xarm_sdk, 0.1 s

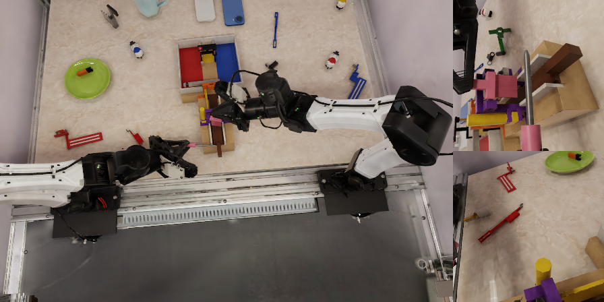R 190 -7 145, 14 91 -39, 96 -23 -19, 10. L 110 86 121, 46 -77 -45, -61 9 -79, 12. Camera -143 -11 912, 28 -2 -96, -8 -100 0
right.set_servo_cartesian([190.3, -7.3, 144.5, -154.1, -64.6, 53.0])
right.set_gripper_position(89)
left.set_servo_cartesian([110.1, 85.7, 121.4, -119.8, -25.2, -135.3])
left.set_gripper_position(110)

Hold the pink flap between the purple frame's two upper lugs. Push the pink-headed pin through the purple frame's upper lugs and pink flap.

right.set_servo_cartesian([186.0, -3.9, 144.8, -155.7, -65.1, 55.6])
right.set_gripper_position(0)
left.set_servo_cartesian([110.1, 85.6, 121.6, -119.6, -25.2, -135.4])
left.set_gripper_position(1)
